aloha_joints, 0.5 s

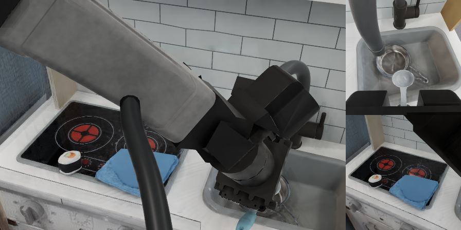R joints -45 99 53 -8 -19 -29, 298 -250 109, 62 -18 -76, -20 -98 6, 8. Camera -118 -270 570, 76 26 -60, 32 -95 0
[-0.785, 1.731, 0.928, -0.133, -0.323, -0.498, 0.11]

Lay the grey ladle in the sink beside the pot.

[-0.839, 1.929, 1.237, -0.220, -0.342, -0.616, 0.00]
